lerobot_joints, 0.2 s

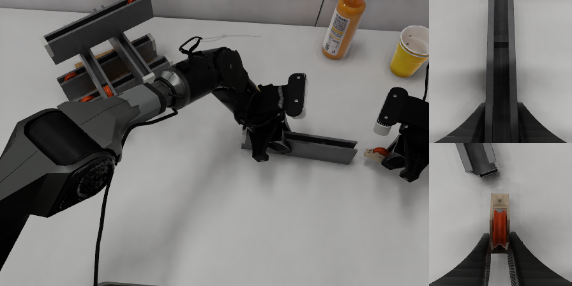R joints -8 115 -71 16 53 -83, 365 -298 47, 2 25 -97, 92 -39 -9, 13. L joints -37 144 -118 -38 54 77, 386 -115 33, -7 -59 -80, -100 7 3, 21. Camera 25 -23 687, 47 5 -88, 10 -100 0
{"right_j1.pos": -7.7, "right_j2.pos": 114.7, "right_j3.pos": -71.1, "right_j4.pos": 16.2, "right_j5.pos": 53.3, "right_j6.pos": -82.9, "right_grip.pos": 13, "left_j1.pos": -36.6, "left_j2.pos": 144.0, "left_j3.pos": -118.2, "left_j4.pos": -37.9, "left_j5.pos": 53.7, "left_j6.pos": 77.3, "left_grip.pos": 21}

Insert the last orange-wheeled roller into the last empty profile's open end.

{"right_j1.pos": -6.1, "right_j2.pos": 115.4, "right_j3.pos": -74.3, "right_j4.pos": 14.9, "right_j5.pos": 56.0, "right_j6.pos": -79.0, "right_grip.pos": 0, "left_j1.pos": -36.6, "left_j2.pos": 143.9, "left_j3.pos": -118.2, "left_j4.pos": -37.9, "left_j5.pos": 53.6, "left_j6.pos": 77.3, "left_grip.pos": 0}
